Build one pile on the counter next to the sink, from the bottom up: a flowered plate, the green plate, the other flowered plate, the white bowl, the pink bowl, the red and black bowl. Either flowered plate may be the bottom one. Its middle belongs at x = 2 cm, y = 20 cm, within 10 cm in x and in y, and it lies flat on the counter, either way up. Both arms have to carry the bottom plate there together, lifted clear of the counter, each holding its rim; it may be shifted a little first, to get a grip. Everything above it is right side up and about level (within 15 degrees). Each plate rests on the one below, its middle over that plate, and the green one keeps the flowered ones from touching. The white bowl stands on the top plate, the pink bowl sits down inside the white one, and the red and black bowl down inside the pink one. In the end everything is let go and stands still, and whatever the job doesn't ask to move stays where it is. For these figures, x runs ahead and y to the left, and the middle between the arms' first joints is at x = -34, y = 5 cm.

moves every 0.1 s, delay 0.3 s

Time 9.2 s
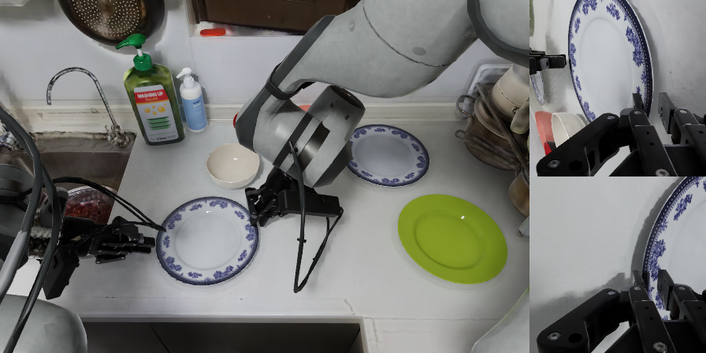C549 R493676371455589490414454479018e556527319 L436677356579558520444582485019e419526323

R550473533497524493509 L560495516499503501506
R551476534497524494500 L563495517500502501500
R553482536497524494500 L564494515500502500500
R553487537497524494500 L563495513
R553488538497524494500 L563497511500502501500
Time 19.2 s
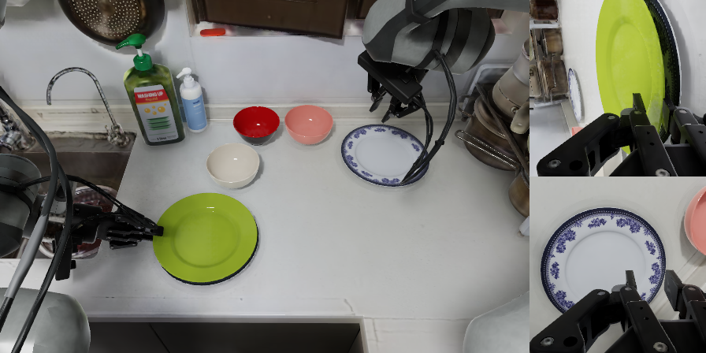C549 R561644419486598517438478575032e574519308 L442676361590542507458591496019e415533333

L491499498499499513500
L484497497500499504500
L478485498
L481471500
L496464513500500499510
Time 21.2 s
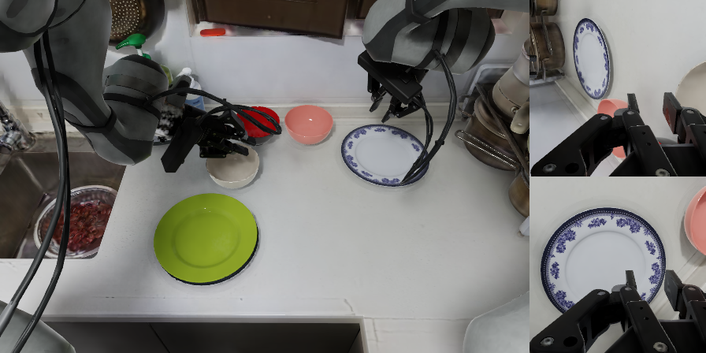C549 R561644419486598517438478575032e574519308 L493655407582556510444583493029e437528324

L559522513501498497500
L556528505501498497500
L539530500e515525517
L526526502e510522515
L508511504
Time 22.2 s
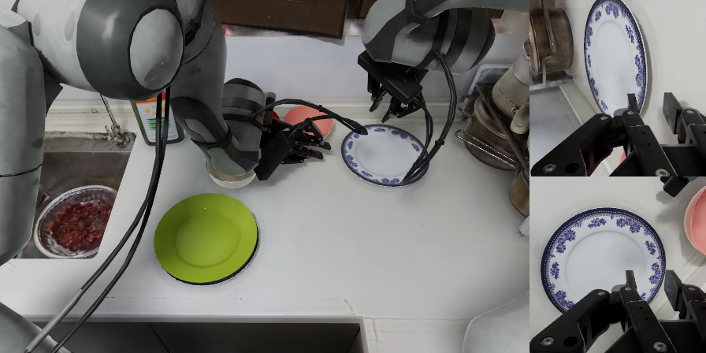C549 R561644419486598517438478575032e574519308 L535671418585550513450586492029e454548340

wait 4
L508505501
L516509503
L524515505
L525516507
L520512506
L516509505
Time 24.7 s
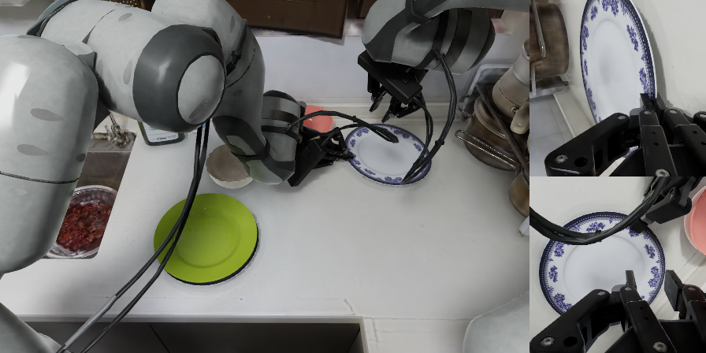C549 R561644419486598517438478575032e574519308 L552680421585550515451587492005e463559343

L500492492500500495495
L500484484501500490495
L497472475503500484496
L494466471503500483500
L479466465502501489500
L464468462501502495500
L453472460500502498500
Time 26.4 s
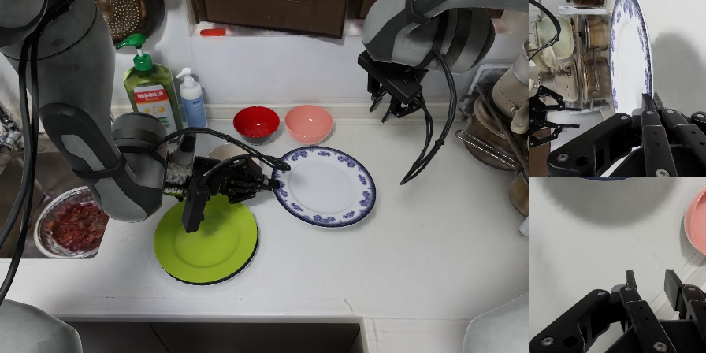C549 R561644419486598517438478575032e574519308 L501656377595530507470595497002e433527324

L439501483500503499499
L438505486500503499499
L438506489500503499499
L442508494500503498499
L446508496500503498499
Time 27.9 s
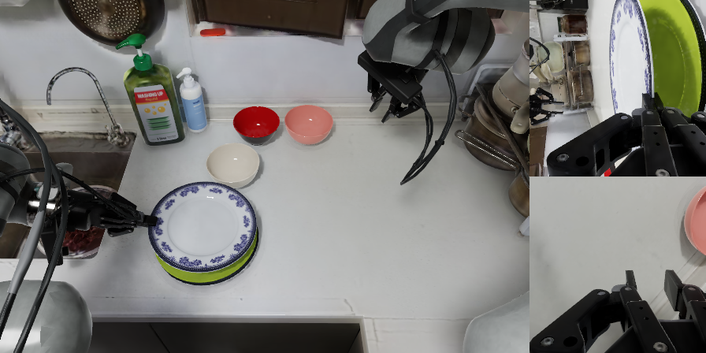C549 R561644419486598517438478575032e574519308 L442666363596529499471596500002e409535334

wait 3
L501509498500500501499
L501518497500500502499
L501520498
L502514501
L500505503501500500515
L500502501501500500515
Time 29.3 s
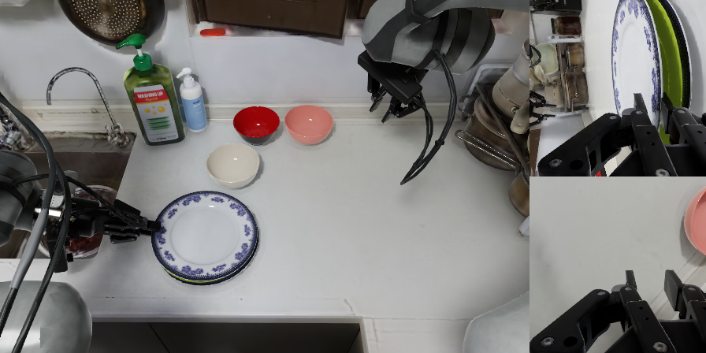C549 R561644419486598517438478575032e574519308 L442672362595531499469595500017e409538338

hold
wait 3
L500501500500500507500
L500502500500500515500
L502500499501500522500
L502500498501499525500
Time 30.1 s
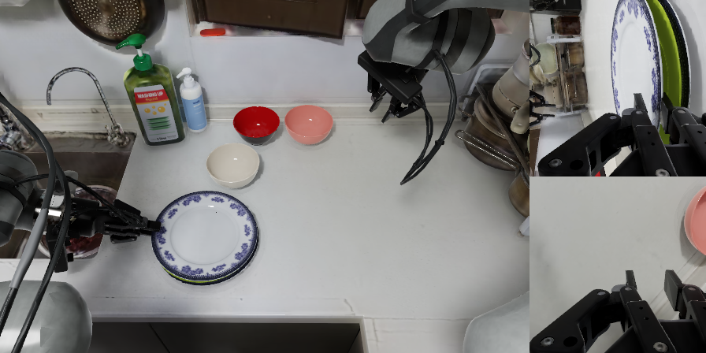C549 R561644419486598517438478575032e574519308 L442673362595532499468595500017e410537336

L500502498500499525500
L500501498500500525500
L494500499500500524500
L490498498500500522500
L488485500500500516500
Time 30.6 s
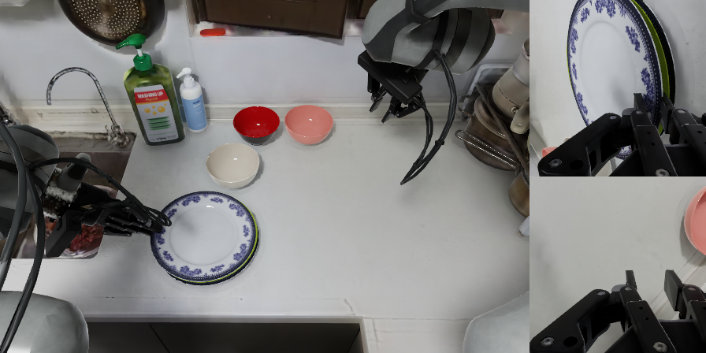C549 R561644419486598517438478575032e574519308 L441674363574568499433574501017e419523318

L489474502500500511500
L501474517500499509516
L512482529500498509516
L526490545499498511513
L530491552499497511500
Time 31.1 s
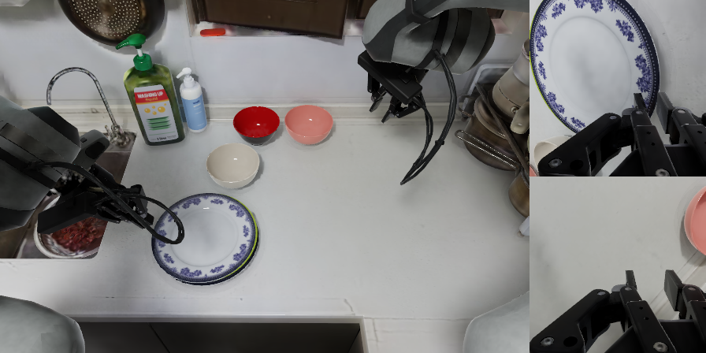C549 R561644419486598517438478575032e574519308 L437669364550586500414550501017e421516299

L530490554499497510500
L528491552499497510500
L527492550499497510500
L527493549499497509500
L519505533499498506500
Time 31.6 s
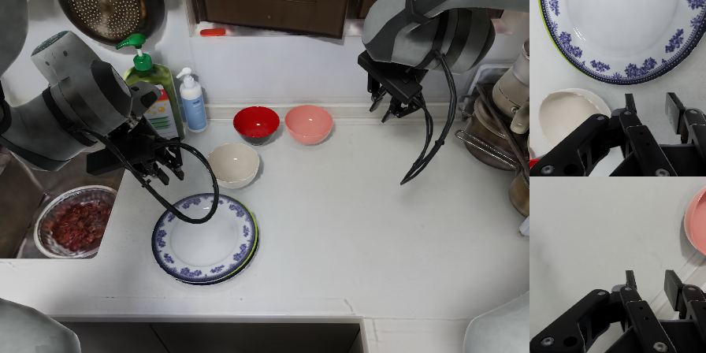C549 R561644419486598517438478575032e574519308 L450660390533594502406533496033e427518304

L511515519499499504500
L502513505
L501503502
L500497499
L499499498
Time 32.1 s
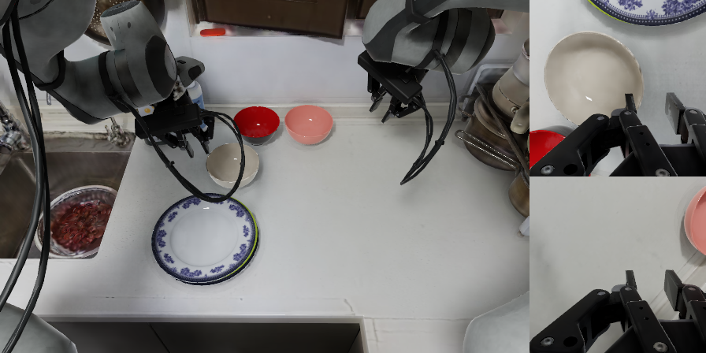C549 R561644419486598517438478575032e574519308 L460662407522598501403522492033e434523317

hold
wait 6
L502510501
L505520501
L507528502
L508528503
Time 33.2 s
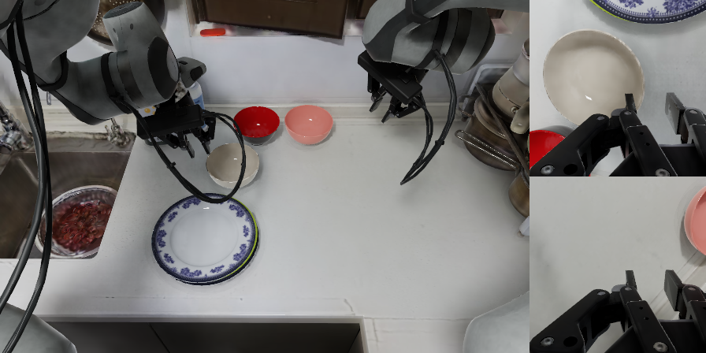C549 R561644419486598517438478575032e574519308 L460662407521598501403521492033e435524318

L506520503
L504514502
L503506502500501499468
L501502502500501499468
L501500502500500499471
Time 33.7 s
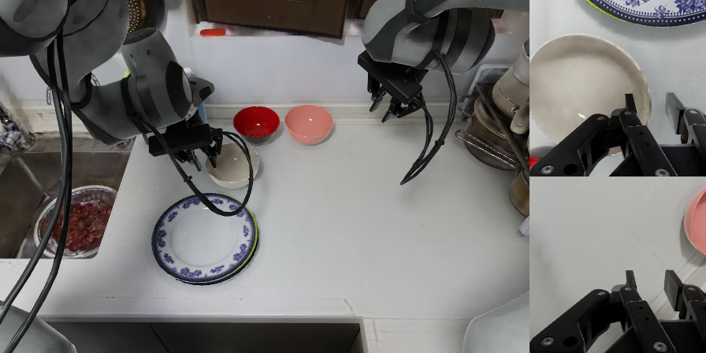C549 R561644419486598517438478575032e574519308 L463674407521598501402521492033e438528325

L501500500500500499481
L502500500500500499491
hold
hold
hold
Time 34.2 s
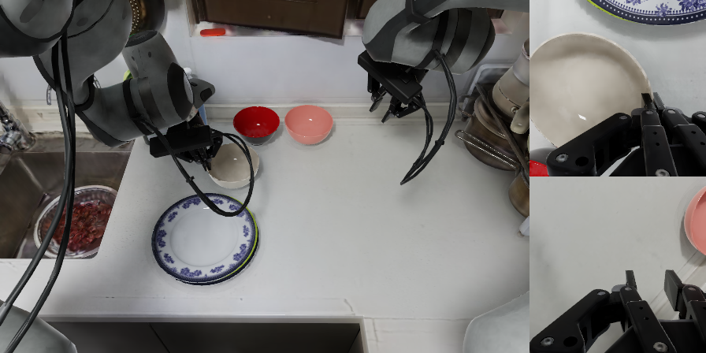C549 R561644419486598517438478575032e574519308 L463675408521598501403521492003e438529326

R492504505 L500486500
R484509509 L500472499
R468518517 L494461481500504501498
R460522521 L488462464500508501498
R457525523 L482479444500512501498
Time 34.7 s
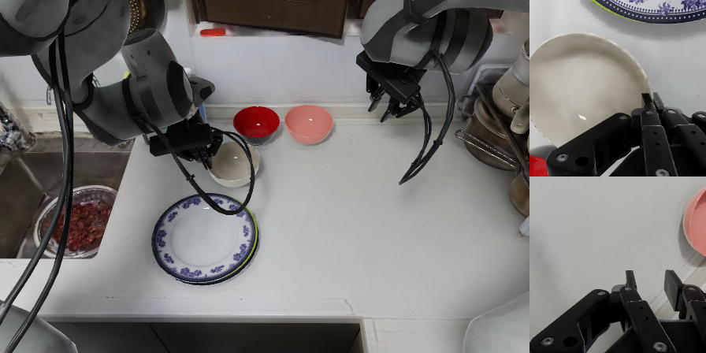C549 R559645420486598517438478575032e573520310 L464672408522598502403522493003e437527323

R460526523 L479492436500515500498
R475524516 L478502432500515501498
R486522510 L478500436501514500498
R498511504 L485505454500510500498
R499502502 L489512471500507500498
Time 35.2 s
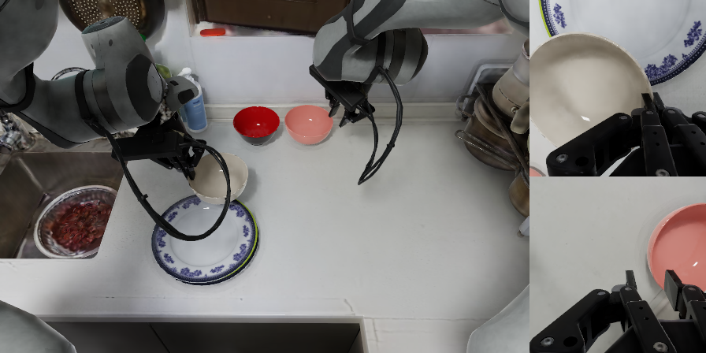C549 R539658430486598517438478575032e566528324 L457660384522598496403522513003e429517303

R500497500 L497511491500503501498
R500498498 L500504498
R500499498 L501498501
hold
hold
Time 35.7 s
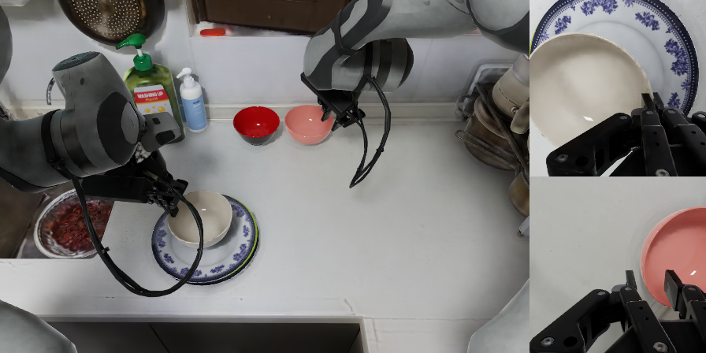C549 R537662432486598517438478575032e564531328 L451663367520598494406521526003e425515292

hold
hold
hold
R499508502 L500510500
R497517504 L499521500
R495525506 L499523502
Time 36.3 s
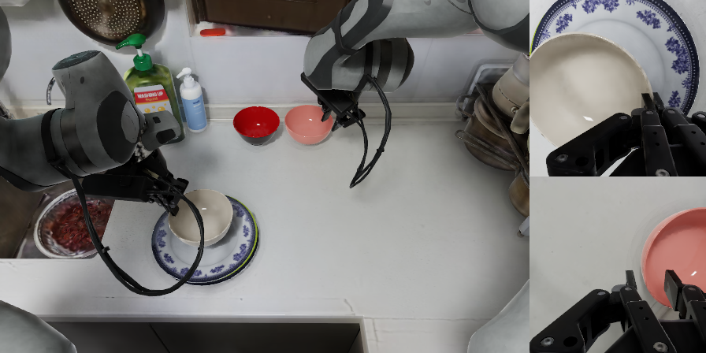C549 R537662432486598517438478575032e564532328 L451663367520598494406521526003e425515292

R495525507 L500515503
R496517506 L502502503501500499518
R498511505 L501499501501500499518
R499505503501500501468 L500500500500500500515
R499503502501500500468 L500501499500500500506
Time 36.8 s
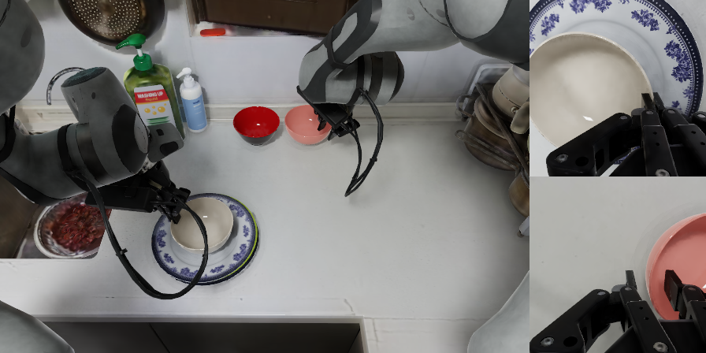C549 R535671433486598517438479576032e563536333 L451670367520598494406521526004e428516299

R500501501500499500472
R499500501500499500482
R500500501500500500492
hold
hold
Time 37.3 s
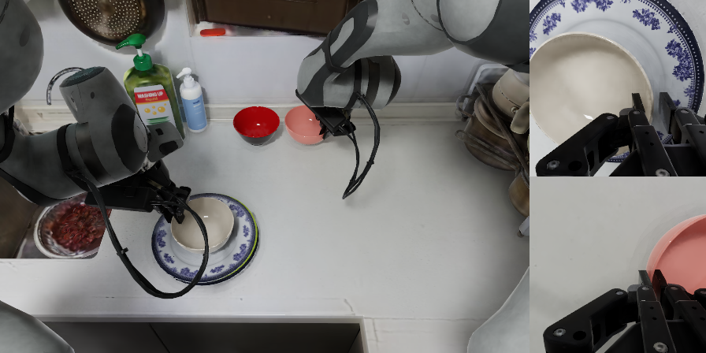C549 R535673434486598517438478575005e562537335 L451670367521598494406522526021e428516299

hold
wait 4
R500490492 L497487501
R500479484 L494475502
R496461467500494500497 L491467513500498502500
R493452456500488500497 L489471523500495504500
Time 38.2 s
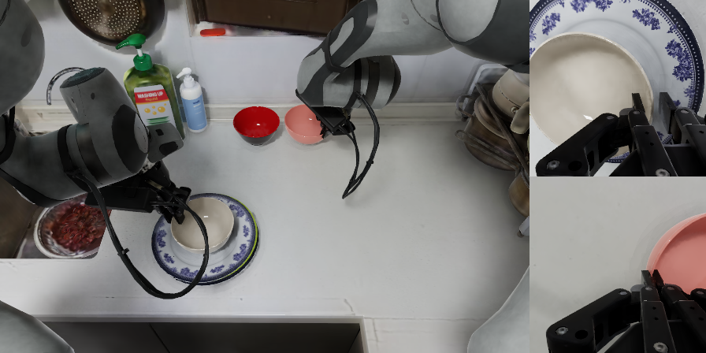C549 R535673434486598517438478575002e563536333 L451670367521598494406521526020e428516298

R488451450499485500497 L493483545499491506512
R486455450499484500497 L495490558499488507512
R480463449500484500497 L500495566500486506509
R477467447500483500497 L504493564500486505500
R469478444500483500497 L513492561500486502500
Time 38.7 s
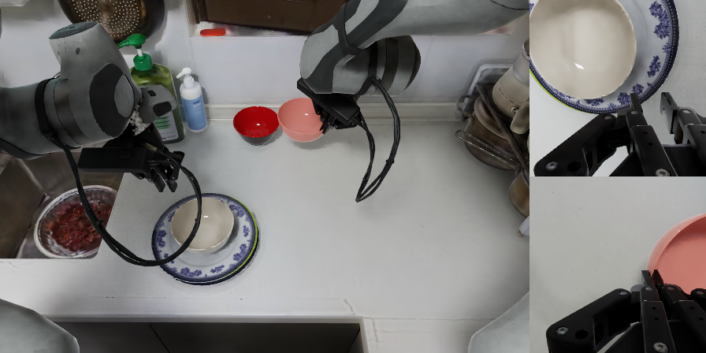C549 R531654418483597515427477565002e566524316 L447657378517598497403518518024e424515292

R464485446499484500497 L518494561500485500500
R459498448500484500497 L529498558501485495500
R456504451500485500497 L536499554501485492500
R452510457500485500497 L543501546501486489500
R449512462500484500497 L546502541501487488500
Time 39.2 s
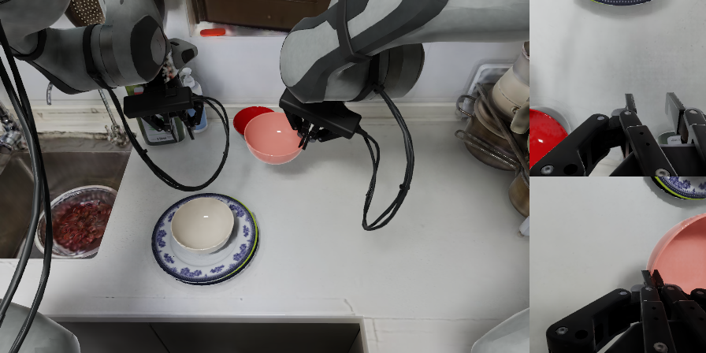C549 R514639388479597508409478536002e569515291 L454654415513599503402513489033e432523316

R449516470500485500497 L534512526501491491500
R450519475500486500497 L519519515501496496500
R466522486500491500497 L506513505
R481522494500495500497 L502501503
R496513500 L498495501
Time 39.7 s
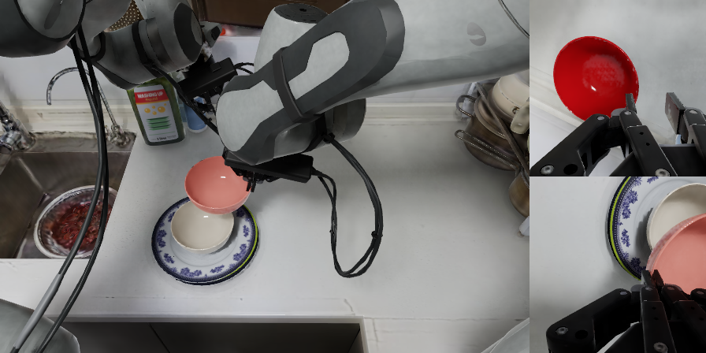C549 R487645366478597502403478508002e565516290 L474658435528595509410530469033e438532330

R498503499 L497497500
R500497499
R501498499
hold
hold
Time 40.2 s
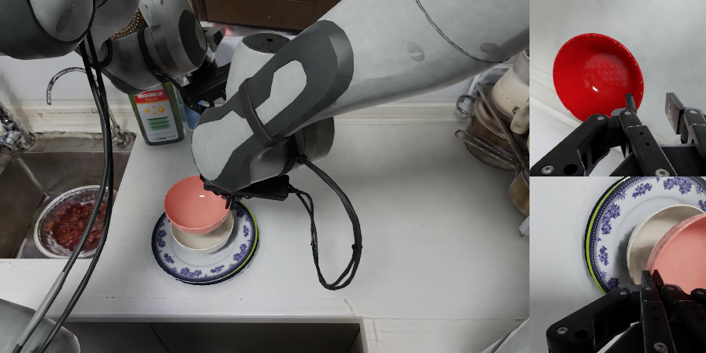C549 R480652363477597500403477501002e559518297 L475659436529595510410531468033e438534332

hold
hold
hold
hold
hold
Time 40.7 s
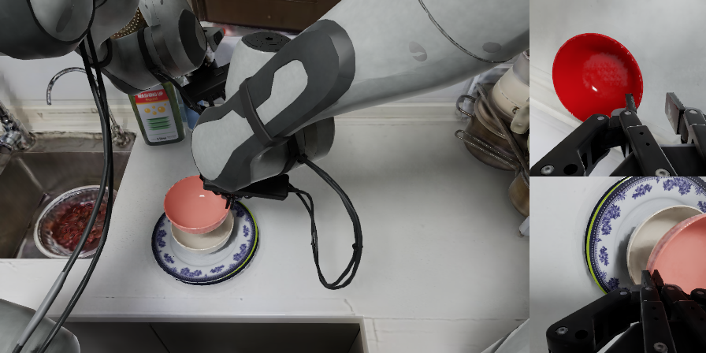C549 R480652363477597500403477501002e559518297 L475659436529595510410531468033e438534332

hold
R500512500 L503509501
R499523500 L506519502
R497531501 L509526505
R496530502 L510525506
R497519502 L507517505
R498512501 L504512503
R499503501500500500517 L502505502501500499468
R499500501500500500517 L502502501501500499468
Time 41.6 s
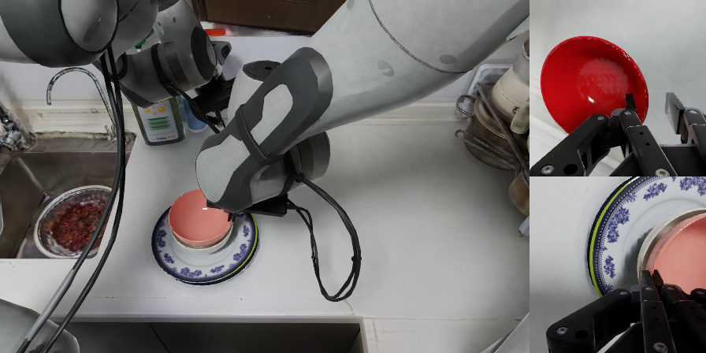C549 R480663363478598500402478501002e555521305 L478669437528595509410530468033e441539337

R499500501500500500515 L501500501500500499471
R500501500500500500505 L501500500500500499481
L501500500500500499491
hold
hold
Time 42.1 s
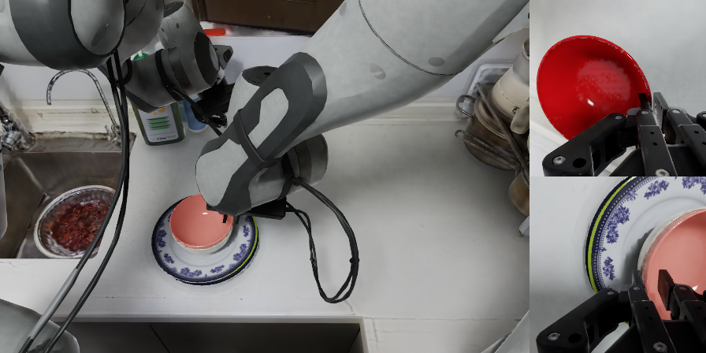C549 R479665363478597500403478501019e554522306 L478671438529595510410530468006e441540339

hold
hold
hold
hold
hold
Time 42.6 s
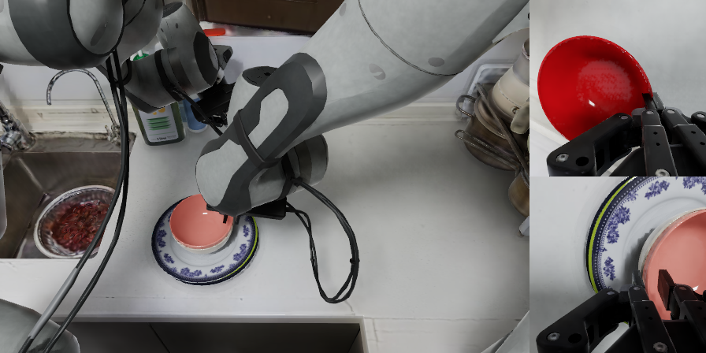C549 R479665363478597500403478501019e554522306 L478671438529595510410531468002e441540338

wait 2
R503486500 L499490492
R506473500 L498479484
R515463505500500499540 L485467473500504500498
R521465510500500499540 L473465469500507501498
R535474525499500498536 L460468463499510501498
R546478535499500498527 L459469458499512500498
R542482534499500498517 L461476449499512500498
